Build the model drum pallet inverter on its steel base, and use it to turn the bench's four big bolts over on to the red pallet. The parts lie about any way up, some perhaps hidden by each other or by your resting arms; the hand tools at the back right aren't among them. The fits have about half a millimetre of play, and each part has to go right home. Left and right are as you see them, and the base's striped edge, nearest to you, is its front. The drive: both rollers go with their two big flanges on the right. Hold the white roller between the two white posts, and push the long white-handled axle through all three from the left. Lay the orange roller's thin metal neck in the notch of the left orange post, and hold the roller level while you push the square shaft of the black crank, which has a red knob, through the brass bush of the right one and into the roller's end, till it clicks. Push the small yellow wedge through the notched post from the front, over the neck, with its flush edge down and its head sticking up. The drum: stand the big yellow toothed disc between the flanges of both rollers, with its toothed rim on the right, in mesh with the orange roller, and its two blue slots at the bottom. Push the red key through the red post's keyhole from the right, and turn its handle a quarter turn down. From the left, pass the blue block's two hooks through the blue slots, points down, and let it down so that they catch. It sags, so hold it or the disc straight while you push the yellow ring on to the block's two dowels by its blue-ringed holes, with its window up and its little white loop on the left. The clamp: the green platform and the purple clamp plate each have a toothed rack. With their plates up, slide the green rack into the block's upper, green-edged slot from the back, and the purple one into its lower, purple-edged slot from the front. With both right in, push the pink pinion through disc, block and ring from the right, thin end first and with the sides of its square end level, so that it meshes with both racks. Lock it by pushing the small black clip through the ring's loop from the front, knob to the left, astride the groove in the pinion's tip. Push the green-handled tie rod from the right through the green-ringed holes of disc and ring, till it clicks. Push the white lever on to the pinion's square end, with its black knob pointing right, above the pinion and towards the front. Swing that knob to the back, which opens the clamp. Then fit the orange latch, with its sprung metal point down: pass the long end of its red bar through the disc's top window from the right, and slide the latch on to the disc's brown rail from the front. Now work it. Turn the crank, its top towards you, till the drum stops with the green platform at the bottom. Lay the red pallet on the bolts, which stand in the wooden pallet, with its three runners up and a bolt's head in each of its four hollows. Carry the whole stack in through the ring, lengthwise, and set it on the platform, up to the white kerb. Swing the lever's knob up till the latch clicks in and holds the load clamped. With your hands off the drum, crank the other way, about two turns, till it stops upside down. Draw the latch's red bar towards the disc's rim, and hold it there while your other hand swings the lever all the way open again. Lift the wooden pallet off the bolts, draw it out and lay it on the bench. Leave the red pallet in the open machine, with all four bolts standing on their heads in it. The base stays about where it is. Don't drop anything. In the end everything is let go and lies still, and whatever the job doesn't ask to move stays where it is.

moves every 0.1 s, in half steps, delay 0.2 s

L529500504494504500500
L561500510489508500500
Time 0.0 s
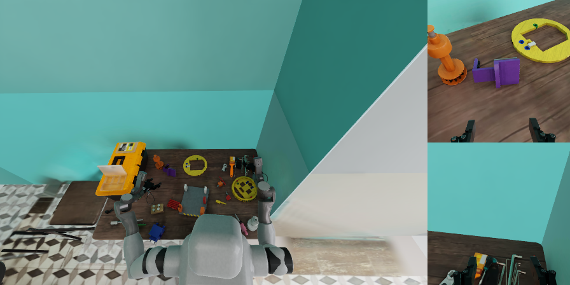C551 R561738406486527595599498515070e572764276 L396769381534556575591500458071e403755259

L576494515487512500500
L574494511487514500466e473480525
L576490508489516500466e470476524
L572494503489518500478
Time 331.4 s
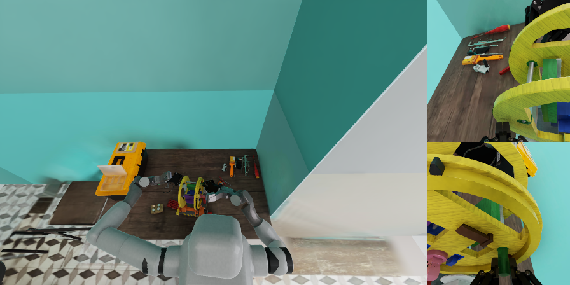C551 R481754368419535547509428569013e584760280 L452756379587540528516531406000e376703285

L503502497
hold
hold
hold
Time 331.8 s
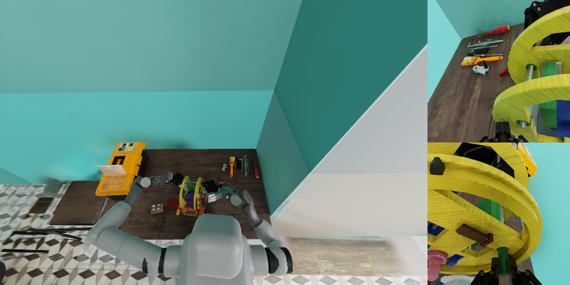C551 R481754368419535547509428569013e584760280 L453756379587540528516531406000e376703285

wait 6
R498500501500500500516 L472500504
R498500501500500500516 L446500509
R500500500500500500512 L442500515
L467500510
L489498506
L499498503
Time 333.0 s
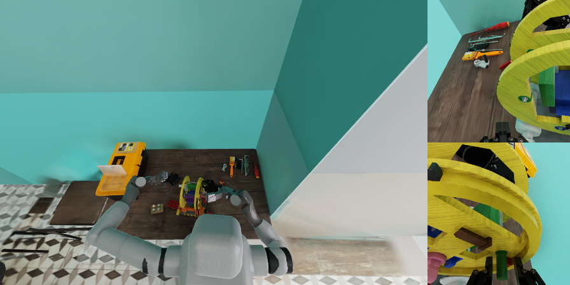C551 R480753368419535547509428569028e584760280 L445757380587540527515530406000e376703285

L499496503
L499496503
L499496503
R514496493 L499496503
R525490487 L499496503
R520492491 L499496503
R518494491 L499496503
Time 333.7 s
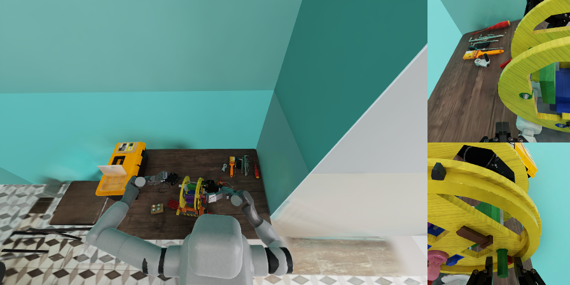C551 R482752366419535547509428569028e585760279 L445757380587540527515530406000e376703285

R519494489
R520492491
R516494492
R514494493
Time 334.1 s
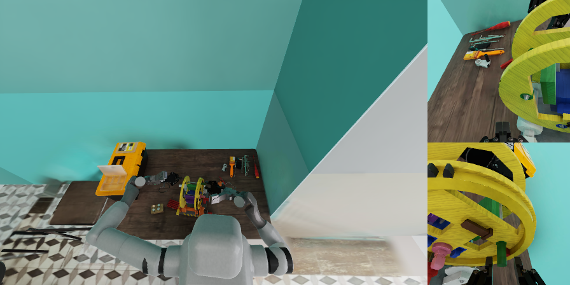C551 R486751364419535547509428569028e588759277 L445756380587540528516531406000e376703285

R512494493
R512494493
R512496493
R509498497
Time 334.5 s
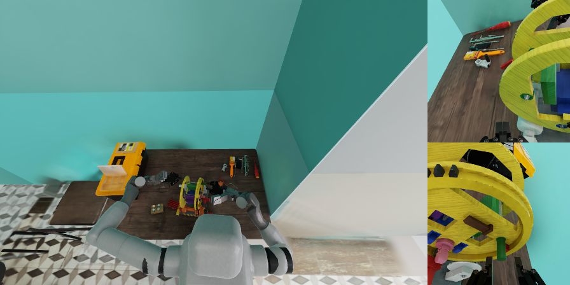C551 R488750363419535547509428569028e590759275 L445756380587540528516531406000e376703285

R504500499
hold
hold
R510502528503496486500
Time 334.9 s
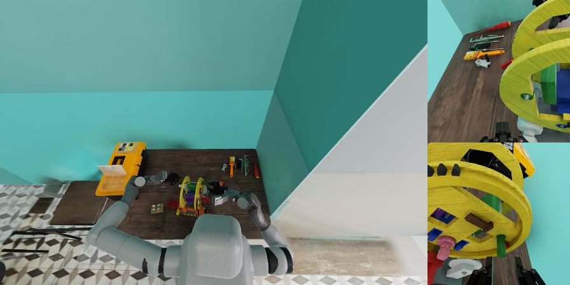C551 R489750363419535547509428569028e591758276 L445756380587540528516531406000e376703285

R519504557505492473500
R515510575508494480500
R505518573507496491500
R501530566504496494500
R496532565504496499500
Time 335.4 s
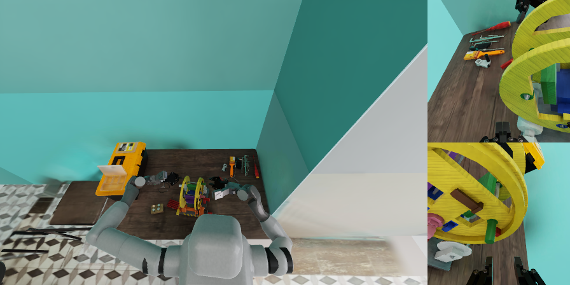C551 R492753374422544545496425567028e590755286 L445756380587540528516531406000e376703285

R492534565
R490538561502500499500
R492538560501496491500
R494542560498490482500
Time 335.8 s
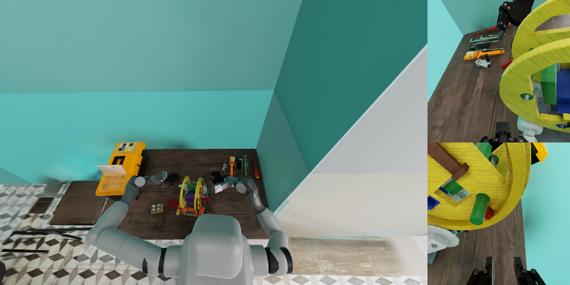C551 R491760387421543545495424564028e586753294 L445756380587540528516531406000e376703285

R495528549498492484500
R497520539501492478500
R501526532500486470500
R505520530501486468500
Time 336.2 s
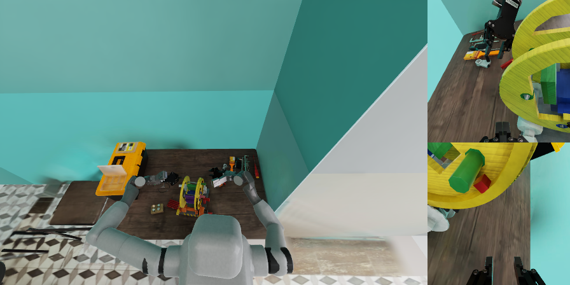C551 R491768396426554539480427565028e582748304 L445756380587540528516531406000e376703285

R508516529501486468500
R509516524501484468500
R511516524503486467500
R515516522503486467500e489446545
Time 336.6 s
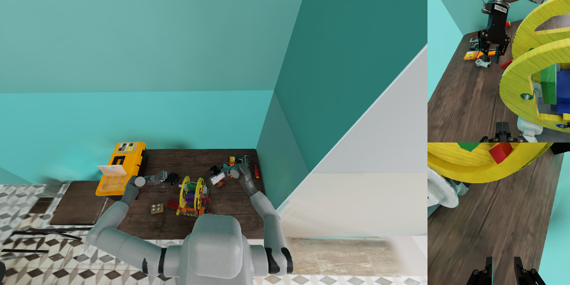C551 R493773401437571531457434562028e578740314 L445756380587540528516531406000e376703285

R516516520503486467500e488444543
R525514521505486466500
R522512520505484466500
R524514519505484466500
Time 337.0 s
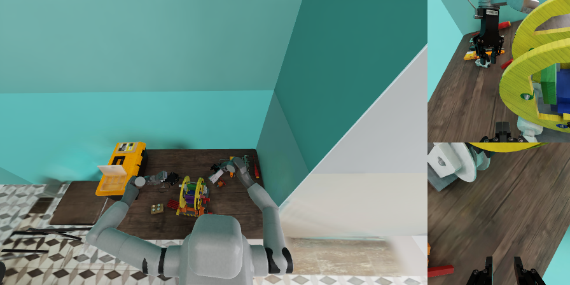C551 R497777405452584527437446555028e574731322 L445756380587540528516531406000e376703285

R524512519505486468500
R528512517505486468500e482450526
R531512516505486466500e483448523
R544508520508486465500
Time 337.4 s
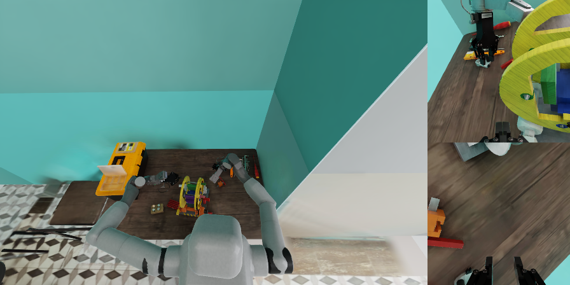C551 R502780408469592525420461546028e569723326 L445756380587540528516531406000e376703285

R544508520509486467500
R545508518507486468500
R542506515507488472500
R529502510506492481500e499472509
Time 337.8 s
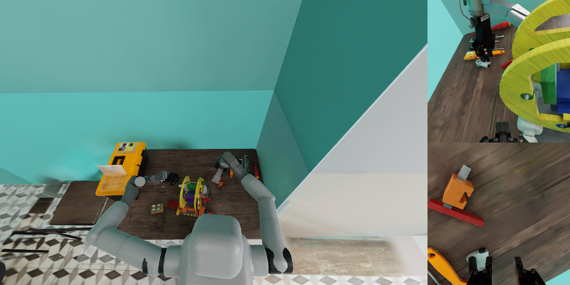C551 R510782411487595527410477537028e567717329 L445756380587540528516531406000e376703285

R526500507503494486500e505472509
R533496514505496485500
R527498509504498488500
R519500506503498490500
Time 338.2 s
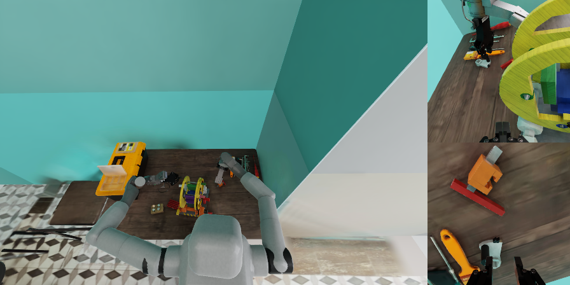C551 R516783414499595530405489531028e566713330 L445756380587540528516531406000e376703285

R517500505504496492500
R517500505504496492500e510480503
R517500505504496492500e508476505
R521494509504498492500
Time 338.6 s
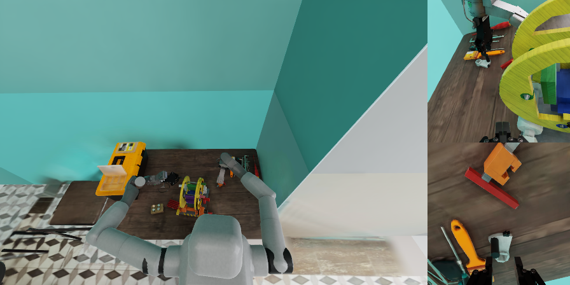C551 R519784414503595532404493529028e567712331 L445756380587540528516531406000e376703285

R510496505
R503498501
hold
hold
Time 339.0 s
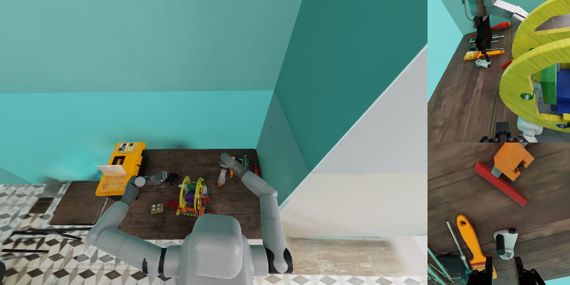C551 R522783415506594533404496528028e567710331 L445756380587540528516531406000e376703285

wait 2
R505516509501498497500
R505528513
R504532511
R501528508
R502520506499498498500
R500516504
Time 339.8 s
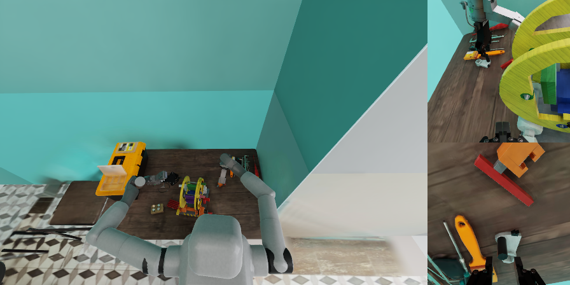C551 R523788418506594534404497527028e565711331 L445756380587540528516531406000e376703285

R499516503
R499518503
R499518503
R499516503
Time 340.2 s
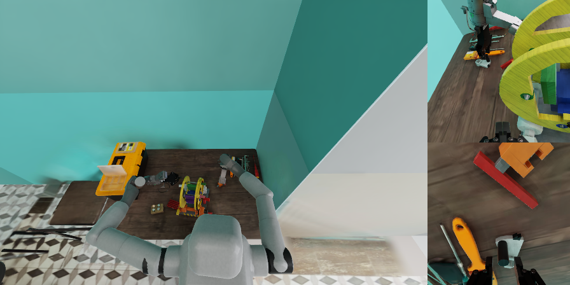C551 R523791419507594534404497526028e562711331 L445756380587540528516531406000e376703285

R499512503
R500506500500500500472
R499502498500500500472
R499502498500498500485
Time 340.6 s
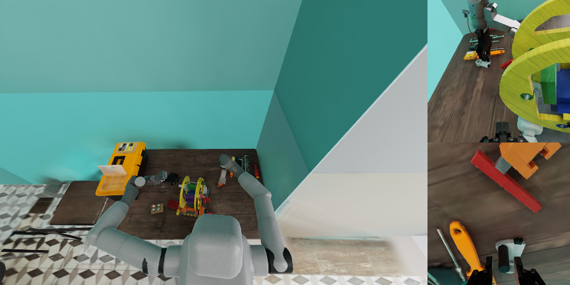C551 R523792420507594534404497526016e560712331 L445756380587540528516531406000e376703285

R499502498500500500487
R499502498500500500487
R497502499500500500487
hold
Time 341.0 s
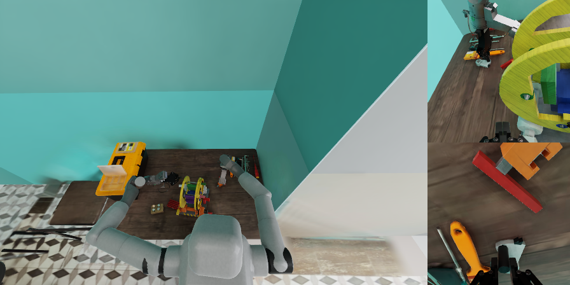C551 R523792419507594534403497526015e561712331 L445756380587540528516531406000e376703285

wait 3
R500464504497504510490
R499426509494508519490
R501420519495512527490
R496438518495512532490
R496458512493512532490
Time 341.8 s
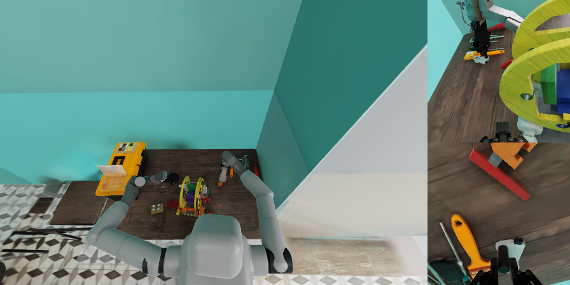C551 R522783420497595531406487531015e564709331 L445756380587540528516531406000e376703285

R496464512493512534490
R493468511493512534490
R495472510491512533490
R492474507491512533490
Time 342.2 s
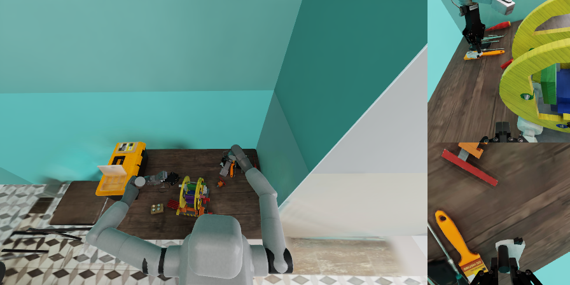C551 R520776422476594526414467540015e567707332 L445756380587540528516531406000e376703285

R490474508493512534490
R487478505493512534490
R491482503493512532490
R488482502493510534490
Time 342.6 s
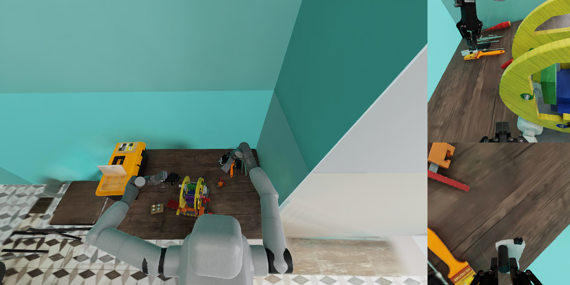C551 R518771423456587524428450549015e569708331 L445756380587540528516531406000e376703285

R488482502492510535490
R489484500492510535490
R485484499493510534490
R483486495493508534490
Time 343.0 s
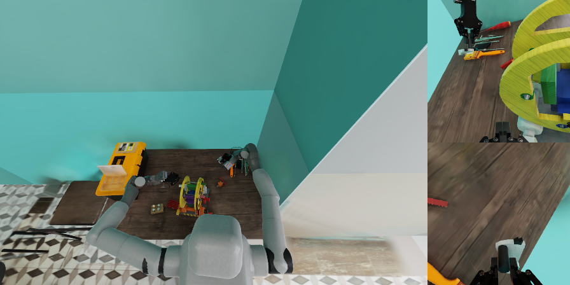C551 R514767423437574523446437557015e571711330 L445756380587540528516531406000e376703285

R483486495493508534490
R483486495493508534490
R485486493492508535490
R484486491492508535490
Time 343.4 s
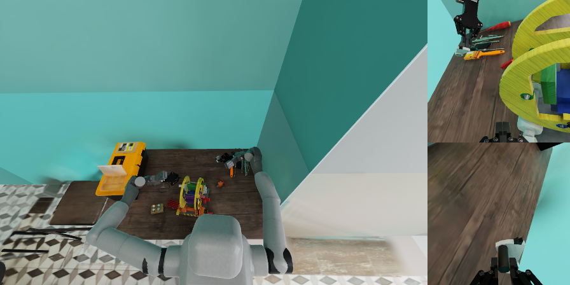C551 R510764422422558524467429563015e573716329 L445756380587540528516531406000e376703285

R485488493493508534490
R483488489493506534490
R480488486493506534490
R479488484493506534490
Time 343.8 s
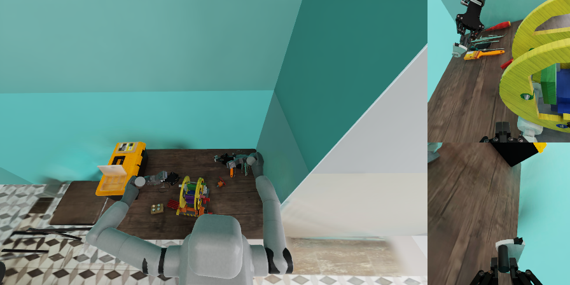C551 R506761421411538526488428568015e575722326 L445756380587540528516531406000e376703285

R480490482493504534490
R482490479494504536490
R479492478492506537490
R477494472492504535490
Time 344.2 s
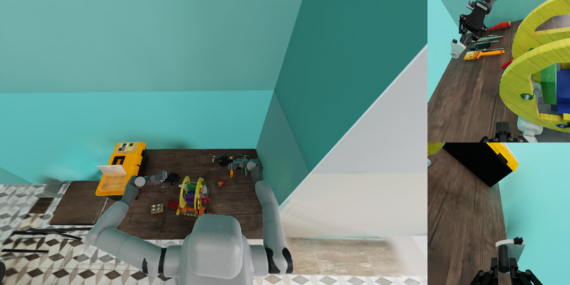C551 R503758417405516528509430571015e575730322 L445756380587540528516531406000e376703285

R476492468492502535490
R478492463492502537490
R478494459492502537490
R479498444492500535490
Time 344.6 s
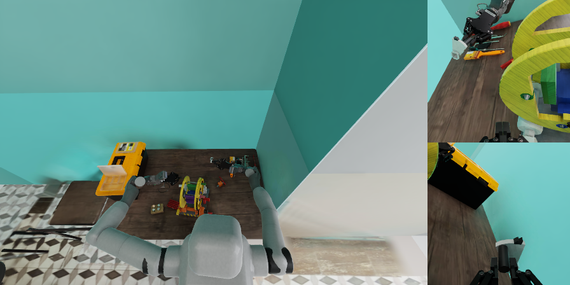C551 R498757412405493530528440575015e574738316 L445756380587540528516531406000e376703285

R480500433489500534490
R490506427487498524490
R498512424488496515490
R501510427490496512490
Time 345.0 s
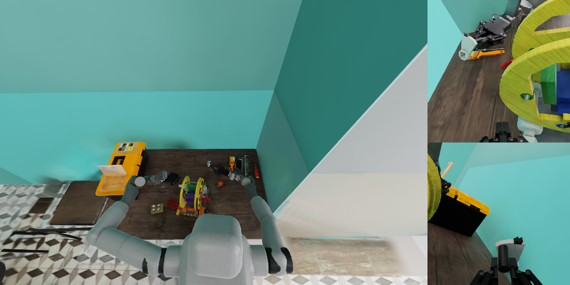C551 R494757399409475532540454579015e576748307 L445756380587540528516531406000e376703285

R505512428489494504490
R510516428490494495490
R512514429491494493490e547514438
R511516426489492487490e552506438
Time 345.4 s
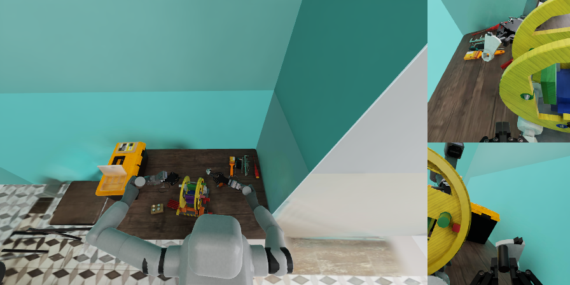C551 R495759385408474531539461584015e584754294 L445756380587540528516531406000e376703285

R516514428489492483490
R516512434491494482490
R512512434490494478490
R509512426488492474490
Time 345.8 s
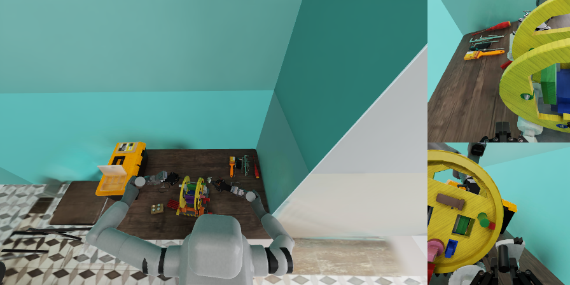C551 R497763371405488527530465589015e595753284 L445756380587540528516531406000e376703285

R508504446493494481490
R500502449493494481490
R496504444491494476490
R496500448493494481490
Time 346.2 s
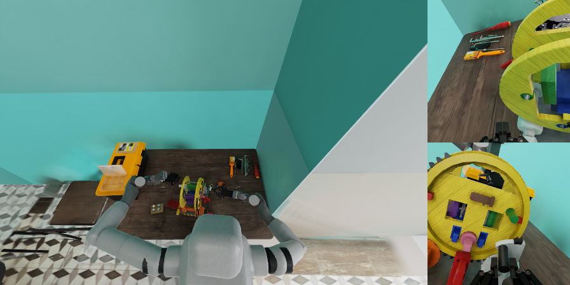C551 R498766360403505524521468592015e605748277 L445756380587540528516531406000e376703285

R490496461495496487490
R486496469496498489490
R485492471497498491490
R487494477497498492490
